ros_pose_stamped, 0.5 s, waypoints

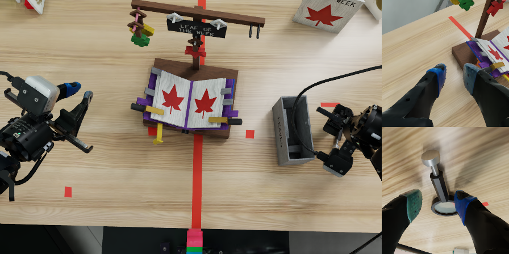R 309 -327 14, 20 -12 -97, 49 87 -1, 34. L 326 193 215, 75 -49 -44, -55 -84 -1, 20. Camera 132 7 822, 22 0 -98, 1 -100 0
right_pose: {position: {x: 0.3093, y: -0.3275, z: 0.0144}, orientation: {x: 0.253, y: 0.960, z: -0.034, w: 0.115}}
right_gripper: {position: 0.0340}
left_pose: {position: {x: 0.3261, y: 0.1934, z: 0.2145}, orientation: {x: 0.813, y: -0.246, z: 0.506, w: 0.147}}
left_gripper: {position: 0.0197}

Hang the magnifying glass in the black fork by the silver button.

right_pose: {position: {x: 0.3089, y: -0.3236, z: 0.0119}, orientation: {x: 0.248, y: 0.962, z: -0.034, w: 0.113}}
right_gripper: {position: 0.0350}
left_pose: {position: {x: 0.3263, y: 0.1935, z: 0.2146}, orientation: {x: 0.813, y: -0.247, z: 0.507, w: 0.146}}
left_gripper: {position: 0.0203}
